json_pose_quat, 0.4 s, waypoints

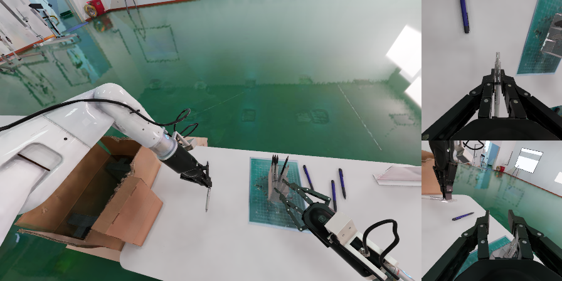R 460 -76 223, 63 78 -3, 75 -59 31, 32. L 460 168 141, 7 -37 -93, 23 -90 38, 10. Camera 215 21 707, 61 26 -75, 25 -96 -12
{"right": {"position": [0.460, -0.076, 0.223], "rotation": [0.200, -0.591, -0.405, -0.668], "gripper": 0.032}, "left": {"position": [0.460, 0.168, 0.141], "rotation": [0.193, 0.974, 0.121, 0.014], "gripper": 0.010}}

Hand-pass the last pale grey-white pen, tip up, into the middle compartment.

{"right": {"position": [0.433, -0.055, 0.241], "rotation": [0.179, -0.537, -0.408, -0.717]}, "left": {"position": [0.465, 0.130, 0.176], "rotation": [0.247, 0.954, 0.168, -0.014], "gripper": 0.000}}
